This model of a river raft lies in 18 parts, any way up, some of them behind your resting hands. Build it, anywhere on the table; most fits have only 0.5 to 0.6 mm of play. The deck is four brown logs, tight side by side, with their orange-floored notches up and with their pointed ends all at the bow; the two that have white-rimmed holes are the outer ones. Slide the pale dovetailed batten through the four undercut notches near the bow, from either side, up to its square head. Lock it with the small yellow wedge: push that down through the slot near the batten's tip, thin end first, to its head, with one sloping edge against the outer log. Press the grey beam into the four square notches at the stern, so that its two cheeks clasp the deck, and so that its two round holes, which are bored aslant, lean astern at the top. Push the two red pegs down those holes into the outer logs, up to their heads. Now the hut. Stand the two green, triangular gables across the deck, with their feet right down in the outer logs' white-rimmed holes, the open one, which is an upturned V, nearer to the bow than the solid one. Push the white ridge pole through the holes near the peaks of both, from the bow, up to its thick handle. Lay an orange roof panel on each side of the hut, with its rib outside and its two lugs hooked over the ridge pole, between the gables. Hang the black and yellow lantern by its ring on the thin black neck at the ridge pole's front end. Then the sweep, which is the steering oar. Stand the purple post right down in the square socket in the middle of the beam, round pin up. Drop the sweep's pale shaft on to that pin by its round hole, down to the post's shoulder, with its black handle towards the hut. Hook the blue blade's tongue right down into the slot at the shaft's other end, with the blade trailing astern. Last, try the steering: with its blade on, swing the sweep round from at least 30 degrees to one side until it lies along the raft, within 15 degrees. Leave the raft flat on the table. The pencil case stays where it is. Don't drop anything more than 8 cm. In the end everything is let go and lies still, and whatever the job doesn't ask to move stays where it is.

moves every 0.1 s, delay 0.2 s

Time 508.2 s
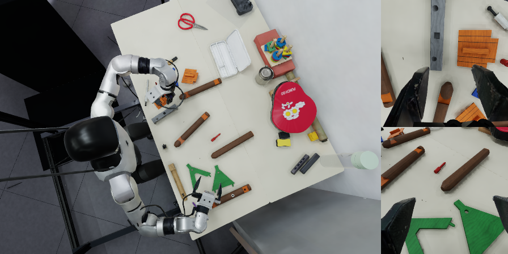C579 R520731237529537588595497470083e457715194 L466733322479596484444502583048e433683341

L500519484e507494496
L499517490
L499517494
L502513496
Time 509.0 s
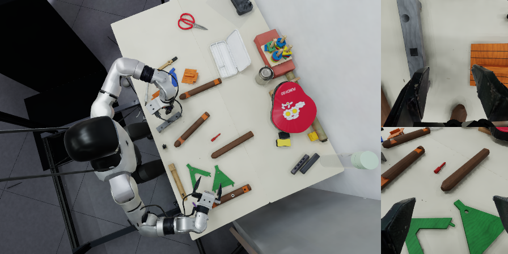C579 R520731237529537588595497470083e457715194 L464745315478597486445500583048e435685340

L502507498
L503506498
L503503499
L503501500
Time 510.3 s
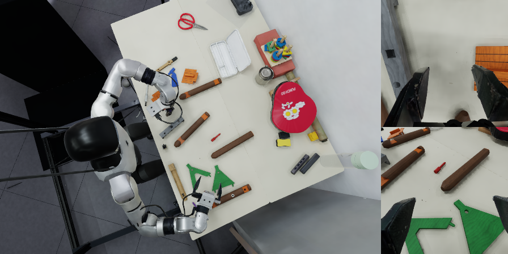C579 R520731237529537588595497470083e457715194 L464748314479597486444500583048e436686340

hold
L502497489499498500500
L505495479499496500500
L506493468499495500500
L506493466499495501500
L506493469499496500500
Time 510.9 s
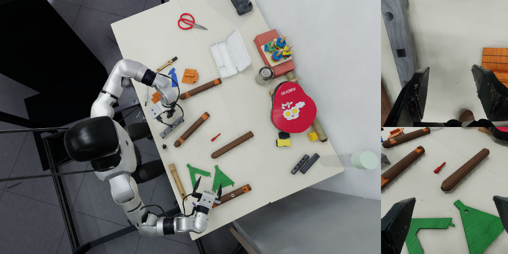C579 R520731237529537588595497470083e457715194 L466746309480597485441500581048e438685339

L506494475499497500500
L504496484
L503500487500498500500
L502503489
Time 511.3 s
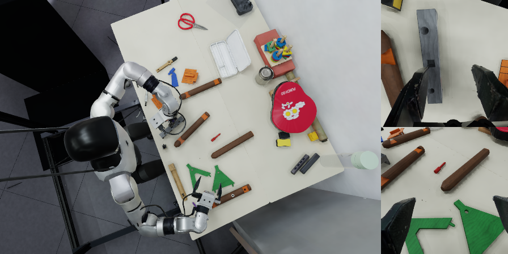C579 R520731237529537588595497470083e457715194 L468745300480597484438500579048e442685336

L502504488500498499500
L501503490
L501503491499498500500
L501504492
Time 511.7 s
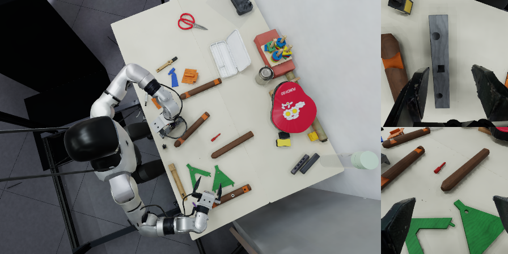C579 R520731237529537588595497470083e457715194 L469746296480597484437500577048e445685335

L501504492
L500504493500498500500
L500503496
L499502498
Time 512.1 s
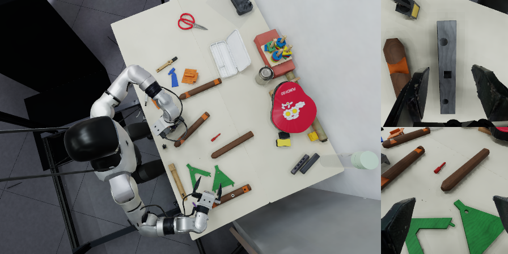C579 R520731237529537588595497470083e457715194 L469747294480597484436500577048e446686334

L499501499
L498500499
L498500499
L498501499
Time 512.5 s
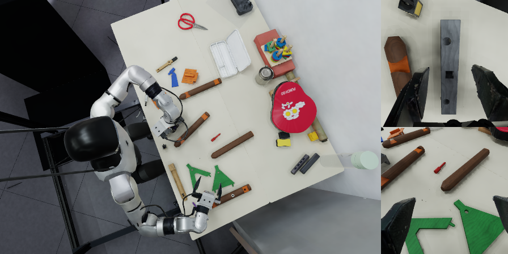C579 R520731237529537588595497470083e457715194 L469747294481597484435500576048e446686334

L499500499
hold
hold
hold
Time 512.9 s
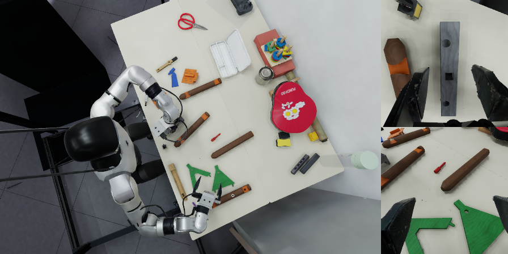C579 R520731237529537588595497470083e457715194 L469748293480597484435500576048e446687334

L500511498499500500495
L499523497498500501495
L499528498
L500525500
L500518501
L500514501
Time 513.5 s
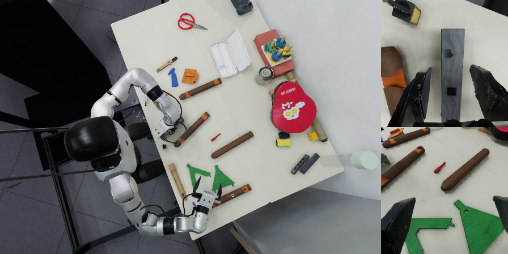C579 R520731237529537588595497470083e457715194 L467755291478596480435501576043e447691333

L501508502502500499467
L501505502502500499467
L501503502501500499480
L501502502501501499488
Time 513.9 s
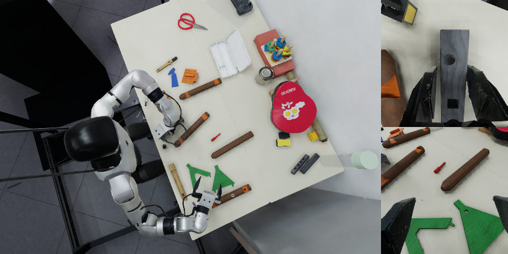C579 R520731237529537588595497470083e457715194 L467758291479596481435501576024e448693332

L501502502501501499488
L501502502501501499488
L500498502
L500494502
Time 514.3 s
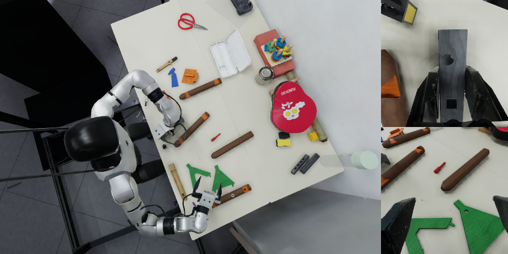C579 R520731237529537588595497470083e457715194 L467758291479596481435501576024e448692332

L500483502
L500473500
L499477497
L499487496
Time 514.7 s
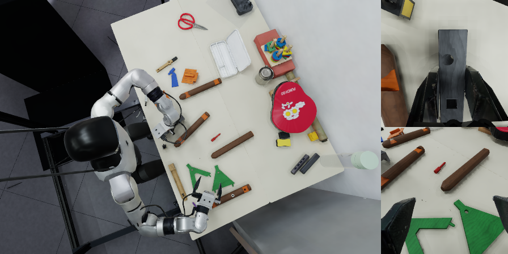C579 R520731237529537588595497470083e457715194 L468755293481597484435500576024e447691333

L499495497
L500496497
L500496497
L500496497
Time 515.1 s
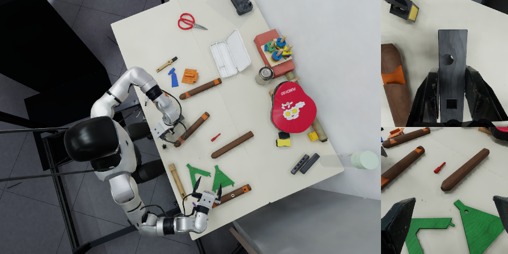C579 R520731237529537588595497470083e457715194 L468752292480597483435500576024e447689333

L500497498
L500498499
hold
hold
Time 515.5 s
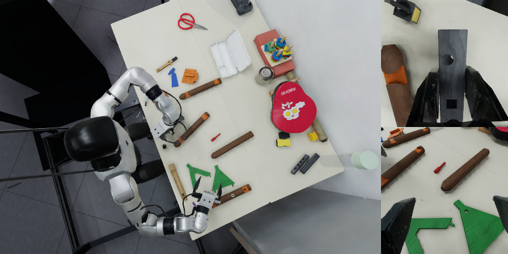C579 R520731237529537588595497470083e457715194 L468752292480596482435501576024e446688334

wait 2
L501496503500494499490
L502492505499488498490
L505492510499482497490
L508494511498479496490
L513495515498477495490
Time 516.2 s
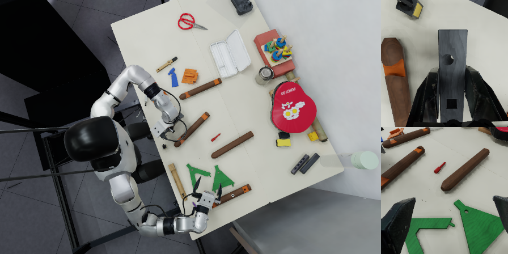C579 R520731237529537588595497470083e457715194 L468749294484597479427502568024e444687336

L517496516498477495490
L521497519498477496490
L524497521498477496490
L528497526498476495490
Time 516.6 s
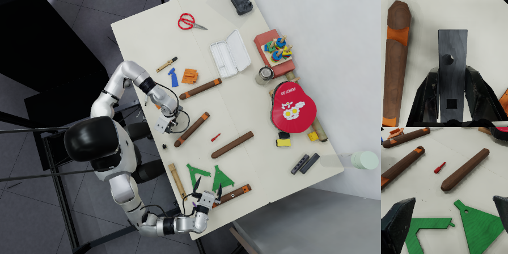C579 R520731237529537588595497470083e457715194 L473747299495597475412508547024e439686338

L530497527498476495490
L531498529498476495490
L532498531498476495490
L532498533498475495490
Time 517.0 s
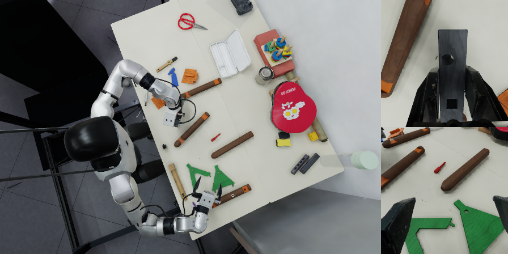C579 R520731237529537588595497470083e457715194 L483746307508596473403514521024e438686339

L532497533498475495490
L530498534498476495490e503511499
L528498535498476495490e503511499
L525497537498476495490
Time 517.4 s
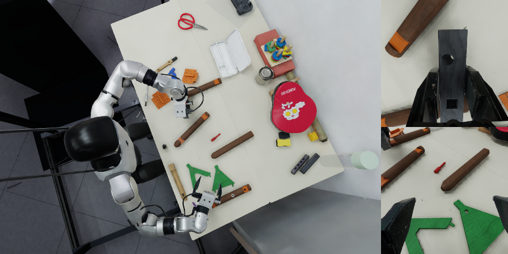C579 R520731237529537588595497470083e457715194 L493746317520594474402519493024e438688339

L523496539500476494490
L517498539499476495490
L513499538499476495490
L507499538498476495490
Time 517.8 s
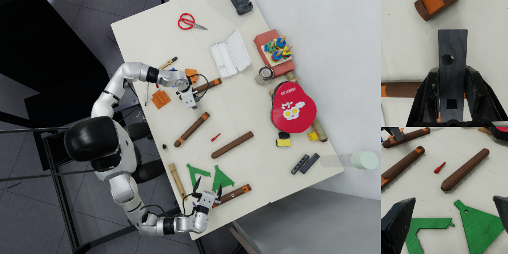C579 R520731237529537588595497470083e457715194 L501746329532593479409524466024e439691339

L502499538498476495490
L495499539498476498490
L491500539497475501490
L485501538496475502490
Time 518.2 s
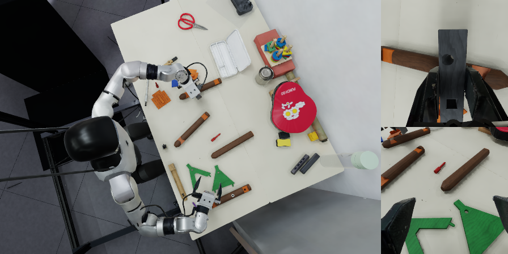C579 R520731237529537588595497470083e457715194 L502745341541590487423526442024e437692340

L480502538496475502490
L474502537497476502490
L472502535497477503490
L480501523498484502490
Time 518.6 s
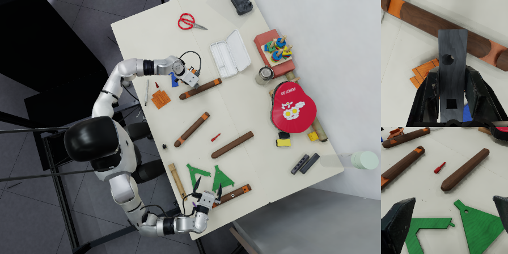C579 R520731237529537588595497470083e457715194 L496746353541591494442521421024e434691341

L479502520498485502490
L473503524497483502490
L475503522498485502490
L474502521498485502490
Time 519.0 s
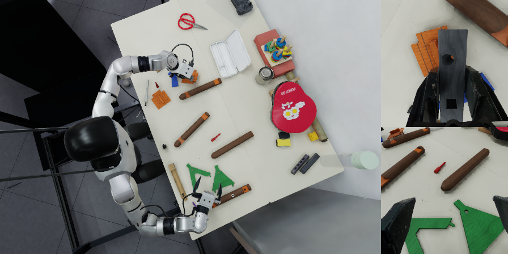C579 R520731237529537588595497470083e457715194 L488746361540592499459517410024e429691343

L471503523498483502490
L472503521498485502490
L472503520497484502490
L469503521497482502490
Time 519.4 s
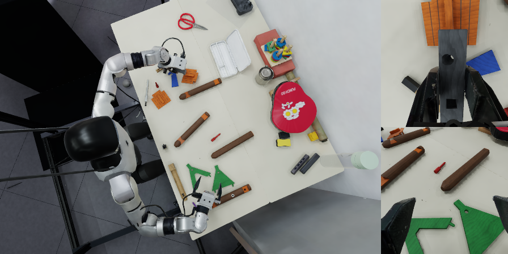C579 R520731237529537588595497470083e457715194 L479747368538592503476513404024e423690344

L471503520498484502490
L470504521498483503490e488503501
L467505522497481503490e489504501
L473502519499484502490
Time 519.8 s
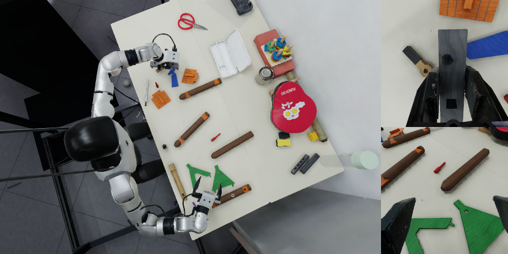C579 R520731237529537588595497470083e457715194 L471748373536593505492508401024e419689345

L474499521499483502490
L472503519498482502490
L475504517498485503490
L476504516498484503490
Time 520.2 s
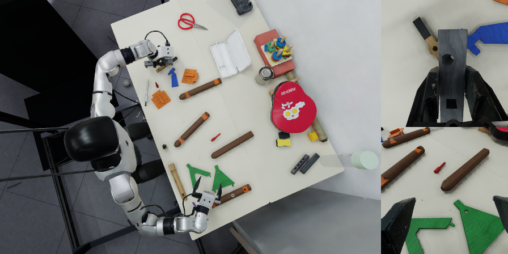C579 R520731237529537588595497470083e457715194 L463749379533594508512505401024e417690345

L477505516498483504490
L479505514498484503490
L480506513498483504490
L482506513498483504490
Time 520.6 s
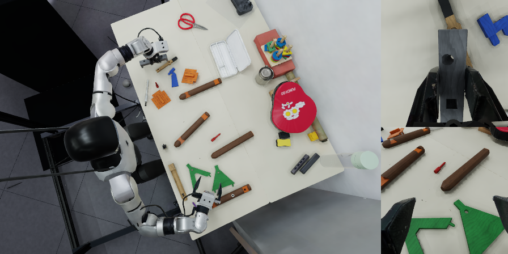C579 R520731237529537588595497470083e457715194 L457750383530595511529502404024e417691345

L482506512497484504490
L484507511498488504490
L486509509499491504490
L486511508501493505490
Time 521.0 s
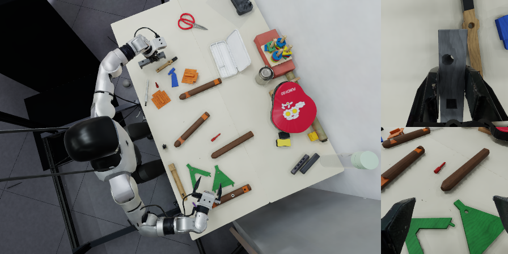C579 R520731237529537588595497470083e457715194 L456751386529595511544497410024e420692345

L486510508501493505490
L487510507501494505490
L489508505501495504490
L488504506502497504490
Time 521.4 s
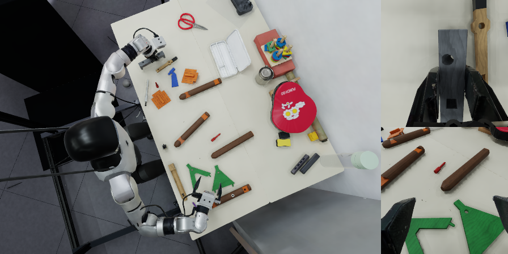C579 R520731237529537588595497470083e457715194 L455754387527596511550496413024e423694344

L489502505501498504490
L489502504501499504490
L489502504501499504490
L488503505502499505490
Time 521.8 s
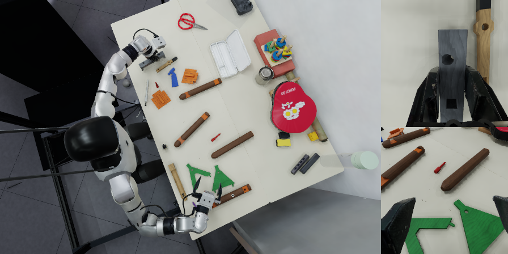C579 R520731237529537588595497470083e457715194 L455754387527596511551496414024e424695344

L490502504502499504490
L493502503
L497501500
hold
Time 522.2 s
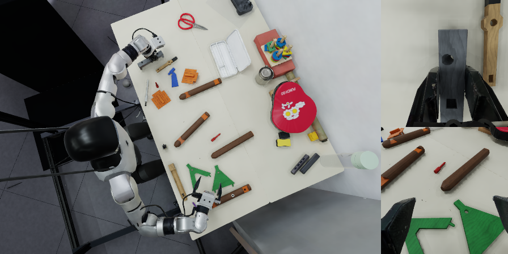C579 R520731237529537588595497470083e457715194 L452755388523596514552500415024e424695344

hold
hold
hold
hold
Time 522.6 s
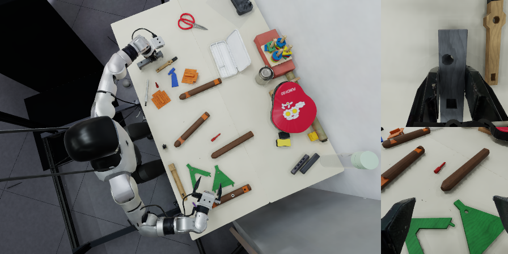C579 R520731237529537588595497470083e457715194 L452755388523596513552500415024e424695344

L500505500
L500509500
L501510501
L502509500
L502505501500500500514
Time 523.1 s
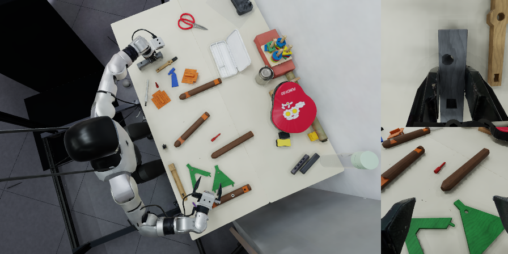C579 R520731237529537588595497470083e457715194 L452757388522597513552500415024e424696344

L501503500500500500514
L501500501500500500510
L499499502
hold
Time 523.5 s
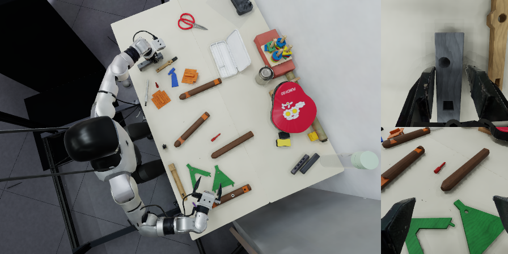C579 R520731237529537588595497470083e457715194 L452759388522597513552499415036e425697343

hold
hold
L500495499
L499490499
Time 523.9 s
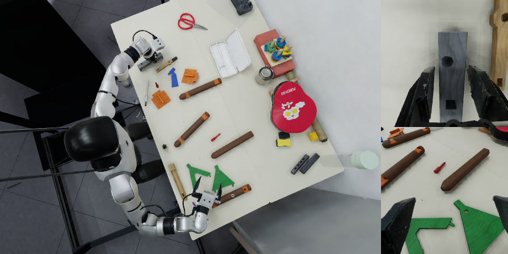C579 R520731237529537588595497470083e457715194 L452758388522597513552500415036e425697344

L498483498
L500479496
L500476495
L500476494
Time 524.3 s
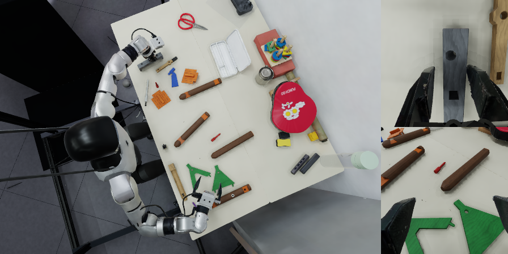C579 R520731237529537588595497470083e457715194 L450753389521597515552502415036e423694344

L501485495
L502493496
L502499497
L502499498
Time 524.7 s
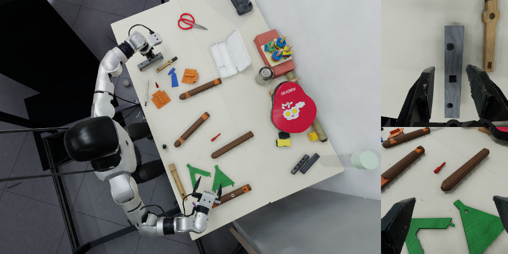C579 R520731237529537588595497470083e457715194 L450748388521597514552501415036e420690345

L502499499
L502499499
L502499499
hold
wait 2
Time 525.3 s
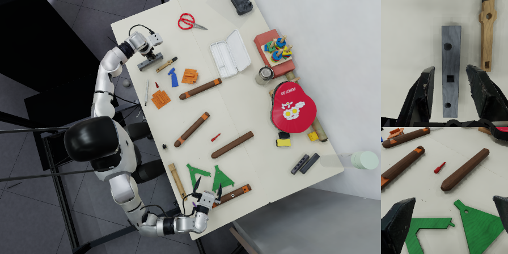C579 R520731237529537588595497470083e457715194 L450748387522597514552500415036e420690345

hold
R497502511495504503488
R494505522491508506488
R490507533488509508480
R487508539490508509486
